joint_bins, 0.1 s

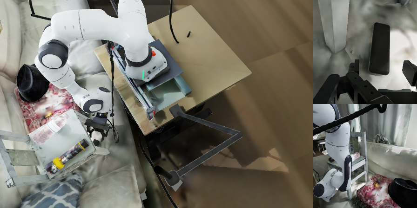R joints -22 85 14 -111 146 137 -44, 398 113 23, 55 44 -72, 72 -68 14, 67. Camera 243 591 1358, -20 -34 -92, -86 51 0

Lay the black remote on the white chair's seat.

127 130 129 129 133 125 130 195
